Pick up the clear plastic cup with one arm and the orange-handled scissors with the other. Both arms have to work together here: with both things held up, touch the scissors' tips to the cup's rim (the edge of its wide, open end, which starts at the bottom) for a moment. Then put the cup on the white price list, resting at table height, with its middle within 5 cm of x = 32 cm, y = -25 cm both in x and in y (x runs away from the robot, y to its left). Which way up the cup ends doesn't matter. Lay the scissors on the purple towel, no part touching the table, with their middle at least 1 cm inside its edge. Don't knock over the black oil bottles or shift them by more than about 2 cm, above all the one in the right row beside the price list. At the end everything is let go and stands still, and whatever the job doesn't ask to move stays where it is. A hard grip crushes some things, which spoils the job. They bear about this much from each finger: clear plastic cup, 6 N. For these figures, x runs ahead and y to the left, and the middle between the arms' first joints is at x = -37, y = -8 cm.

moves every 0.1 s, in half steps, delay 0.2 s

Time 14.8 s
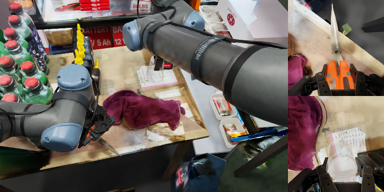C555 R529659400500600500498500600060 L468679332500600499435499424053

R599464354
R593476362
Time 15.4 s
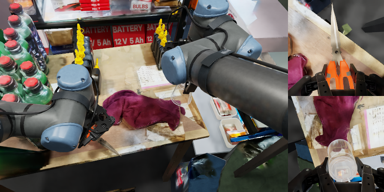C555 R552652366500600500498500600060 L468679332500600499435499424053

hold
hold
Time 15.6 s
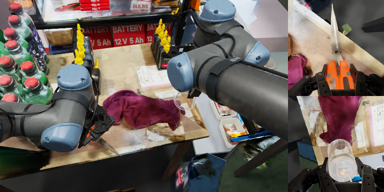C555 R552652364500600500498500600060 L468679332500600499435499424053

hold
L505498506500496500490
L516492526500490500490
L537484553500480500490
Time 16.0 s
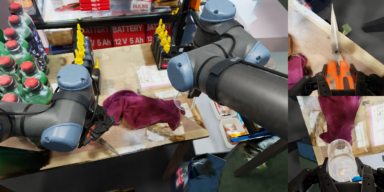C555 R552652364500600500498500600060 L468679332500600499435499424053

L557478577500472500490
L577476592500464500490
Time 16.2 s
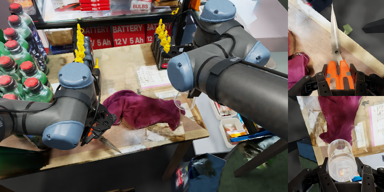C555 R552652365500600500498500600060 L471677336500600499439500421053

L593474597500460500490
L601474595500458500490
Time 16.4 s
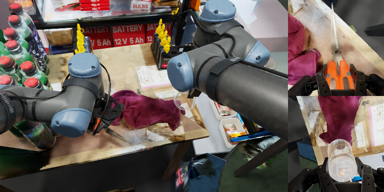C555 R552652365500600500498500600060 L477675344500600500448500415053

L606476588500458500490
L604480577500460500490
